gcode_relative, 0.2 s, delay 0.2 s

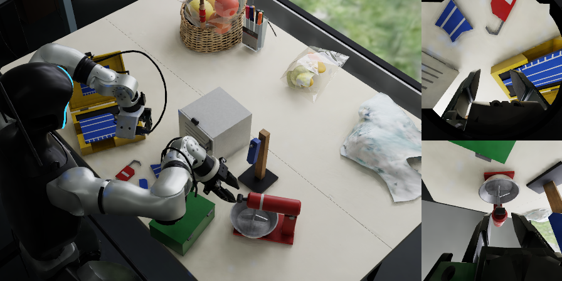R 325 -253 121, 41 -50 -76, 78 63 0, 35. L 286 90 67, 6 1 -100, -64 77 -3, 54. Camera -203 -794 1200, 42 49 -76, 77 -64 0

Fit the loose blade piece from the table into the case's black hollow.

T1 G91 G1 X0.0 Y0.0 Z0.0 A0.0 B0.0 C0.0 S35.8
T2 G91 G1 X-1.7 Y-24.5 Z-1.9 A1.1 B-1.1 C-12.3 S52.7
